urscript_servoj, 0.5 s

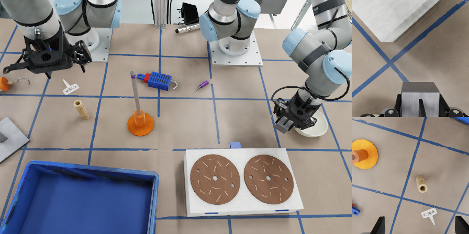R joints 90 -93 96 -87 -94 -17, 441 -256 299, -12 -6 -99, 28 -96 3, 88. L joints -64 -98 -117 -54 90 65, 495 455 104, 2 0 -100, -65 -76 -2, 45. Camera 878 10 813, -50 6 -86, 2 100 6
servoj([1.5756, -1.6259, 1.6711, -1.5124, -1.6345, -0.2897]) # right
rq_move(0) # right
servoj([-1.1255, -1.7030, -2.0469, -0.9440, 1.5658, 1.1326]) # left
rq_move(124) # left

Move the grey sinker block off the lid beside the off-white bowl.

servoj([-1.1250, -1.7737, -2.0968, -0.8262, 1.5661, 1.1326]) # left
rq_move(240) # left
